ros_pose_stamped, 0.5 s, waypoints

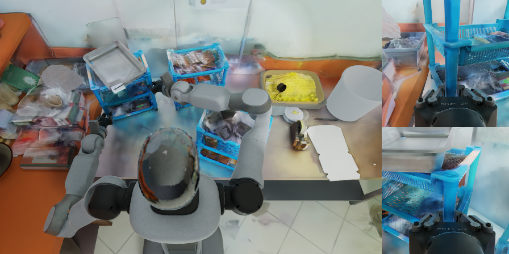R 665 181 232, 60 62 -50, 72 -70 0, 23. L 578 431 90, 92 3 -39, 4 -100 0, 24. Camera -182 -44 1193, 51 0 -86, 0 -100 0
right_pose: {position: {x: 0.6648, y: 0.1814, z: 0.2320}, orientation: {x: -0.797, y: -0.339, z: -0.460, w: 0.193}}
right_gripper: {position: 0.0228}
left_pose: {position: {x: 0.5782, y: 0.4313, z: 0.0899}, orientation: {x: -0.834, y: -0.016, z: -0.552, w: 0.008}}
left_gripper: {position: 0.0240}

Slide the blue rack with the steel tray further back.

right_pose: {position: {x: 0.6868, y: 0.2034, z: 0.2360}, orientation: {x: -0.807, y: -0.298, z: -0.477, w: 0.178}}
right_gripper: {position: 0.0000}
left_pose: {position: {x: 0.6582, y: 0.4713, z: 0.0899}, orientation: {x: -0.839, y: -0.019, z: -0.543, w: 0.015}}
left_gripper: {position: 0.0000}
